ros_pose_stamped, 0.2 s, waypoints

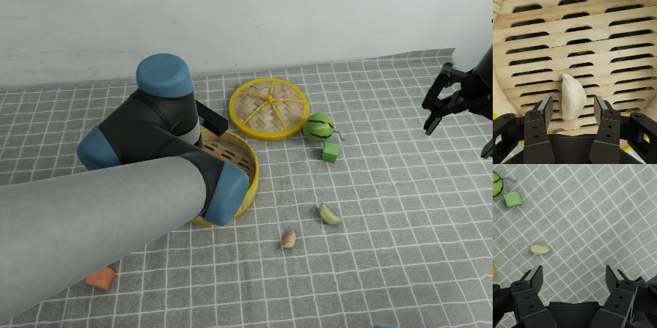R 325 -287 312, 1 -1 -100, -64 -77 0, 67. L 456 115 65, 0 1 -100, -72 -69 0, 45. Camera 84 43 669, 55 -7 -83, -13 -99 0
right_pose: {position: {x: 0.3249, y: -0.2867, z: 0.3119}, orientation: {x: 0.941, y: -0.339, z: 0.007, w: 0.004}}
right_gripper: {position: 0.0675}
left_pose: {position: {x: 0.4559, y: 0.1149, z: 0.0648}, orientation: {x: -0.919, y: 0.394, z: 0.002, w: 0.003}}
left_gripper: {position: 0.0449}

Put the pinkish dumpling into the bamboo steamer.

right_pose: {position: {x: 0.3234, y: -0.2518, z: 0.2774}, orientation: {x: 0.944, y: -0.331, z: 0.007, w: 0.004}}
right_gripper: {position: 0.0550}
left_pose: {position: {x: 0.4482, y: 0.1270, z: 0.1213}, orientation: {x: -0.919, y: 0.394, z: 0.000, w: 0.002}}
left_gripper: {position: 0.0450}
